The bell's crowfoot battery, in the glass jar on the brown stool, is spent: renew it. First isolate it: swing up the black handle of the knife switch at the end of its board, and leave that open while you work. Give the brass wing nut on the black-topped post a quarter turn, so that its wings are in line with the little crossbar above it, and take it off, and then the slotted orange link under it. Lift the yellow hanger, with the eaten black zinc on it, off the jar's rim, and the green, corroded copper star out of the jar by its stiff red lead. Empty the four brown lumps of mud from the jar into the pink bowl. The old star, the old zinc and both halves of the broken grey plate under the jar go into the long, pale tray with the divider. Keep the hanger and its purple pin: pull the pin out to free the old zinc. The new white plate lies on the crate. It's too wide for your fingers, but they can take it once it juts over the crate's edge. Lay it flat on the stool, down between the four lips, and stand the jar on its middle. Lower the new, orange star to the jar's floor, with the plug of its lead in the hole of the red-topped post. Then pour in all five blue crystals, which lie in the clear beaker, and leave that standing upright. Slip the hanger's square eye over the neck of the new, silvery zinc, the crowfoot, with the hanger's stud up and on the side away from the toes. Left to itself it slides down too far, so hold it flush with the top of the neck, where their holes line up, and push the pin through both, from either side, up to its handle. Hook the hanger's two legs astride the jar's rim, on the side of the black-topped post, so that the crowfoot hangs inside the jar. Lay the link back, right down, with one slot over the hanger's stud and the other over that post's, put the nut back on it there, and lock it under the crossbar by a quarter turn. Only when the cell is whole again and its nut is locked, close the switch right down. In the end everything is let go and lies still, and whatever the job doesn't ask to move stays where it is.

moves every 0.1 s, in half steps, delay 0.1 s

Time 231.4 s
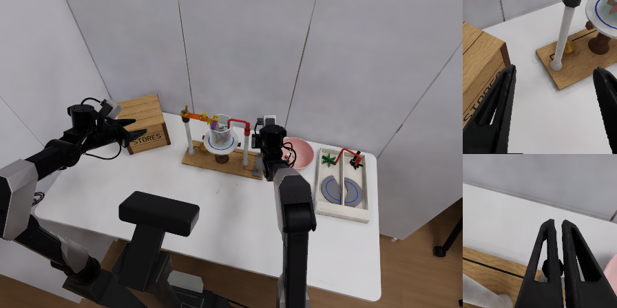C554 R532700420499538592600500501005 L428673401560541569576499435059

R482520441485516500500 L419500418498468501500
R476526434484516500500 L419500418500470500500
R476538432482514501500 L434498437501476502500
R476546434480512501500 L450498451501482502500
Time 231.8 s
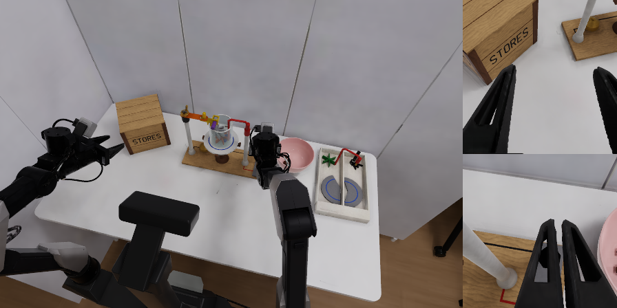C554 R531703411510544589599501488005 L412673386543542580588500452059

R478552440478510502500 L475500476500490500500
R479552445480508501500 L491502490
R483556453482508501500
R484564457482508503500
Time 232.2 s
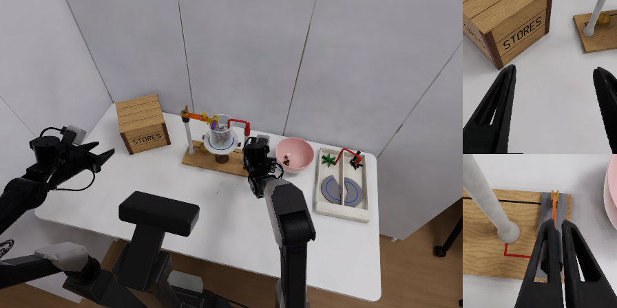C554 R528713400516555582598501480005 L407672381538542582591500458059

R486568462480506503500
R487574468478504502500
R491572475480502501500
R497570482482502501500
